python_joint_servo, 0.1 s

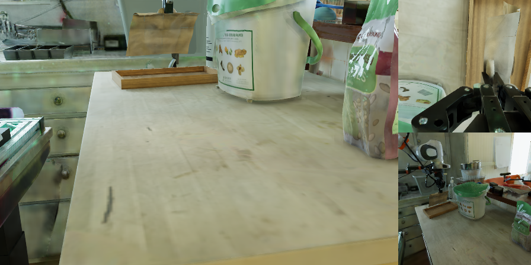R joints 21 -10 10 -132 3 122 12, 412 248 191, -1 1 -100, -29 96 1, 9. Camera 401 -794 188, 8 95 -29, 100 -8 0
arm.servo_j([0.359, -0.181, 0.170, -2.304, 0.048, 2.122, 0.205])
arm.gripper.move(0.009)

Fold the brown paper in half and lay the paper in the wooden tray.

arm.servo_j([0.356, -0.176, 0.169, -2.315, 0.037, 2.143, 0.211])
arm.gripper.move(0.000)
